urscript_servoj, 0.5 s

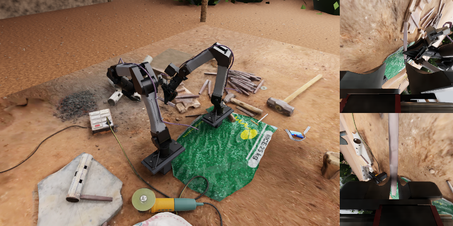R joints 21 88 47 -18 -30 30, 261 -31 193, 24 62 -74, 8 -78 -63, 18. L joints -4 111 92 -66 42 -2, 338 99 268, 2 -67 -74, -9 -74 67, 61. Camera -538 734 966, 56 -56 -61, -71 -71 0
servoj([0.3750, 1.5417, 0.8238, -0.3109, -0.5149, 0.5241]) # right
rq_move(203) # right
servoj([-0.0753, 1.9353, 1.6108, -1.1592, 0.7364, -0.0307]) # left
rq_move(75) # left

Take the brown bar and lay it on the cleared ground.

servoj([0.5001, 1.5324, 0.8149, -0.1644, -0.4606, 0.8101]) # right
rq_move(255) # right
servoj([-0.1517, 1.9406, 1.5064, -1.0096, 0.7718, -0.2121]) # left
rq_move(79) # left
